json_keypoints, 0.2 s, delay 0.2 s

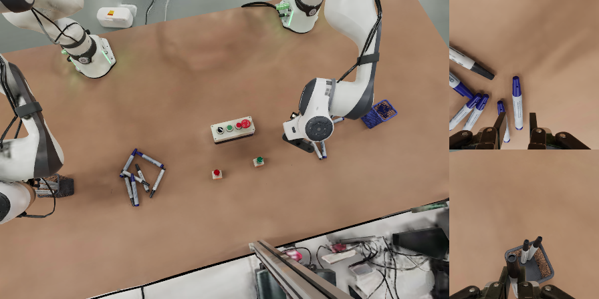R 608 -691 210, -29 -46 -84, -92 39 11, 13. L 552 321 82, -37 33 -87, -67 -74 1, 29. Camera 827 -93 951, -26 7 -96, 24 97 0
{"right": {"points": [642.9, -636.1, 310.4, 623.3, -697.4, 207.8, 592.7, -684.5, 211.3]}, "left": {"points": [596.1, 281.9, 186.4, 535.3, 302.7, 82.1, 568.4, 339.3, 81.8]}}

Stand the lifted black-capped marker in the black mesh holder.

{"right": {"points": [645.9, -643.0, 309.6, 619.7, -703.1, 208.6, 601.4, -695.2, 210.6]}, "left": {"points": [599.3, 285.9, 183.3, 537.9, 307.2, 79.4, 570.9, 344.1, 79.3]}}
